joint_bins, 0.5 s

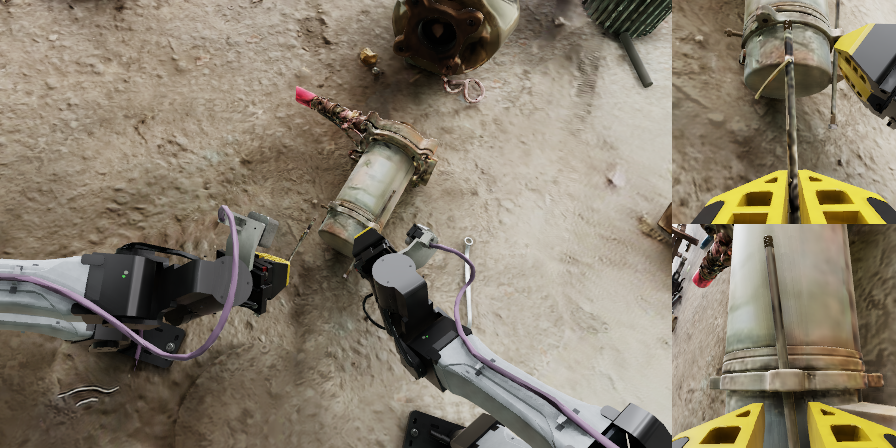R joints 52 81 28 23 23 66, 276 -53 106, 79 40 -45, -6 -70 -72, 21. L joints -69 53 32 -21 -24 -56, 164 74 146, 63 -49 -60, -21 -85 47, 5. Camera 0 -13 747, 40 4 -91, 30 -95 9

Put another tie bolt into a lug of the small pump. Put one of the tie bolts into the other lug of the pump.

120 112 136 87 120 116 60 128 128 128 128 128 128 0
